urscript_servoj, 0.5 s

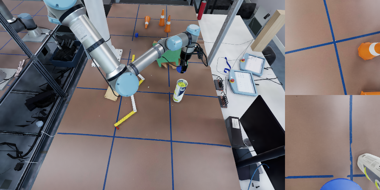R joints 63 -51 88 -103 128 37, 653 -344 231, -1 0 -100, -1 -100 0, 74. L joints -91 -84 -101 -94 -134 6, 476 810 246, 11 3 -99, -22 -97 -5, 87. Camera 421 -1128 995, -4 57 -82, 100 7 0
servoj([1.0976, -0.8903, 1.5417, -1.7936, 2.2261, 0.6381]) # right
rq_move(41) # right
servoj([-1.5809, -1.4600, -1.7580, -1.6423, -2.3411, 0.1118]) # left
rq_move(1) # left

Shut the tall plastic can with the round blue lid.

servoj([1.2217, -1.0156, 1.5761, -1.7926, 2.2727, 0.4947]) # right
rq_move(157) # right
